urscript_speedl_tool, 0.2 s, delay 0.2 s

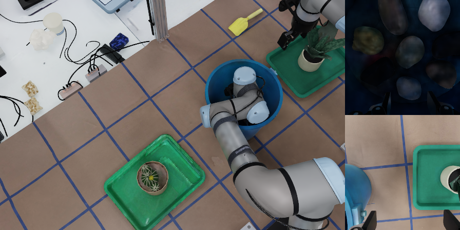R 390 1127 738, -1 100 3, 84 -1 53, 88. L 224 1395 518, 7 97 -22, 95 0 31, 52. Camera 1454, -4 93 38, 100 4 0

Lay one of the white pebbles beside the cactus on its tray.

speedl(in_tool([0.000, 0.000, 0.000, 0.00, 0.00, 0.00]), a=5) # right
rq_move(0) # right
speedl(in_tool([-0.002, -0.002, 0.002, 0.00, 0.00, 0.00]), a=5) # left
rq_move(105) # left
